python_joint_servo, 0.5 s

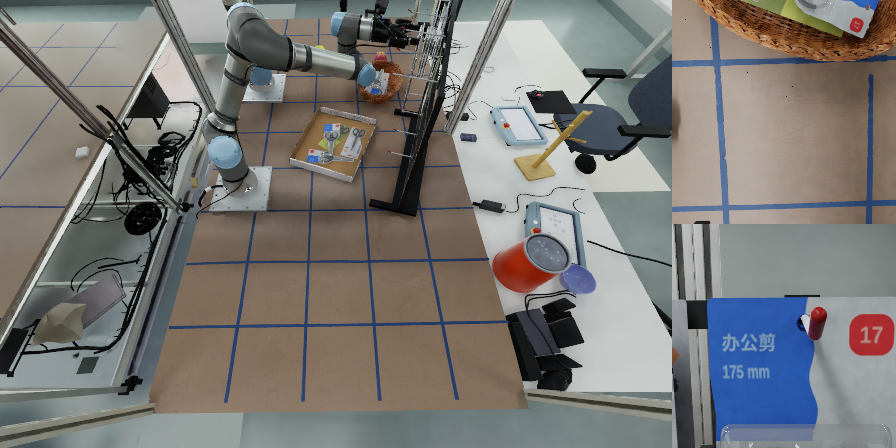R joints 117 -57 81 -205 -131 1, 737 -59 482, 96 -27 0, -27 -96 -1, 82. L joints -74 -84 -94 -92 90 16, 469 371 354, 0 0 -100, 0 -100 0, 87. Camera 433 -1113 997, -1 48 -87, 100 -1 -1
right.servo_j([2.036, -0.987, 1.406, -3.572, -2.282, 0.015])
right.gripper.move(0.082)
left.servo_j([-1.286, -1.465, -1.648, -1.600, 1.571, 0.278])
left.gripper.move(0.087)

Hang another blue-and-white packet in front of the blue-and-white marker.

right.servo_j([2.025, -0.976, 1.388, -3.565, -2.271, 0.015])
right.gripper.move(0.042)
